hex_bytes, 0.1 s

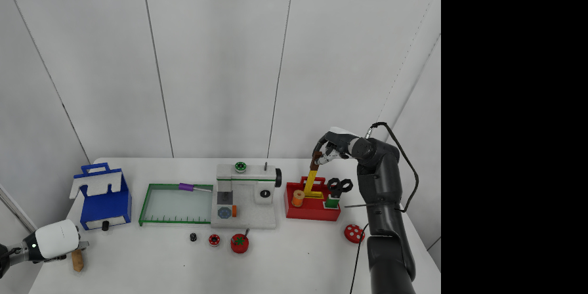R 292 602 601, -69 72 3, 7 3 100, 15, tips -57 136 171, -53 173 165, -41 122 106, -58 127 97, -85 124 93. L -451 784 394, -16 94 29, 88 1 47, 42, tips -5 121 187, -5 183 181, 5 124 115, 24 130 113, 45 130 116. Camera 828, -1 67 74, 100 1 0

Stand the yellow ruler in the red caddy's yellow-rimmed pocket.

7F6802804800800800FFF8008008008008008008008008008008008008008008008008008008008008007B2800800800800800800800800800800800800800800800
